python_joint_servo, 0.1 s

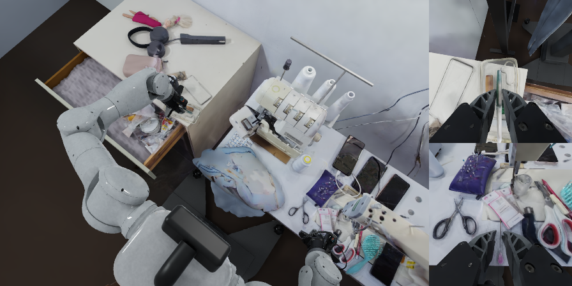R joints -141 -37 108 -129 70 37 -27, 308 -336 18, 57 0 -82, 0 -100 0, 16. L joints 64 -22 -45 -75 -4 3 -57, 403 408 -36, 20 -27 -94, -96 -22 -14, 9. Camera 94 -16 1044, 24 19 -95, 62 -78 0
right.servo_j([-2.456, -0.644, 1.883, -2.249, 1.216, 0.643, -0.464])
right.gripper.move(0.016)
left.servo_j([1.116, -0.385, -0.790, -1.302, -0.071, 0.053, -1.001])
left.gripper.move(0.009)

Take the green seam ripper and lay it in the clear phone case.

right.servo_j([-2.447, -0.638, 1.868, -2.239, 1.208, 0.635, -0.464])
right.gripper.move(0.015)
left.servo_j([1.118, -0.394, -0.786, -1.289, -0.066, 0.044, -0.995])
left.gripper.move(0.000)
